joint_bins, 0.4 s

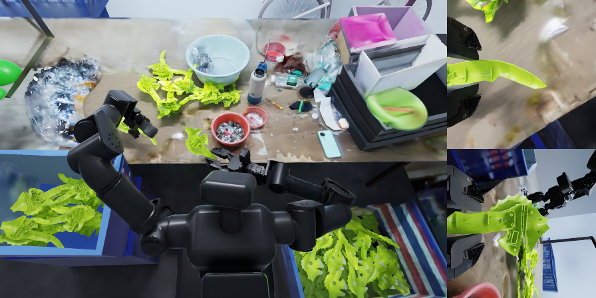R joints -32 -54 58 -137 -60 14 -13, 379 70 92, 50 85 -15, 85 -52 -12, 36. L joints 24 152 -6 -92 29 -23 -35, 518 405 106, 27 8 -96, -78 60 -17, 36. Camera -143 39 1073, 49 -3 -87, -3 -100 2

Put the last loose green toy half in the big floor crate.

171 100 122 129 150 76 144 29 119 132 127 110 147 150 129 29
